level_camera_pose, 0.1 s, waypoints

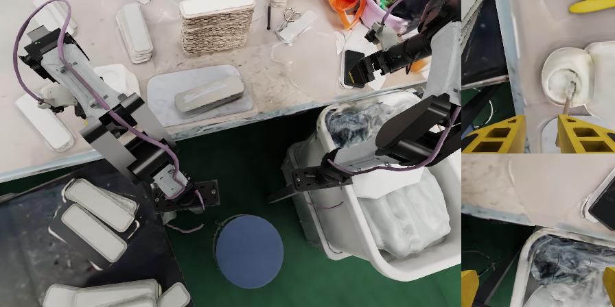R 440 540 432, -16 94 29, 88 0 48, 93. L -319 603 300, -16 99 -1, -21 -2 98, 24. Camera 769, 7 95 30, 100 -8 0
R610635358484594529588500548093 L420651325484599499479498598024

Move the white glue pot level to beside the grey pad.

R610635358484594529588500548094 L421647323481598495479501598065
